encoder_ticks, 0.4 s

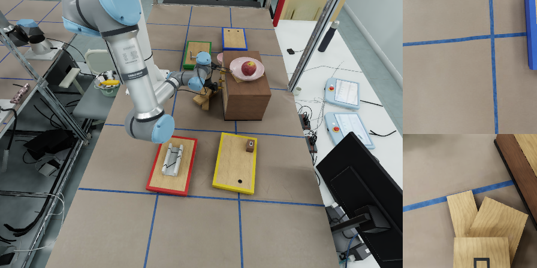R joints 30 -65 99 -67 111 0, 406 -128 61, 7 25 -97, 96 -27 0, 88. L joints -89 -87 -100 -81 -130 5, 458 829 232, -5 10 -99, -7 -99 -10, 88. Camera 415 -1131 1006, -2 57 -82, 100 5 1
2385,1311,3172,1281,3311,2043,88,1036,1056,914,1126,566,2101,88

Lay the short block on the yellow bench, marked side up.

2383,1314,3166,1286,3309,2044,88,1036,1056,914,1126,566,2101,88
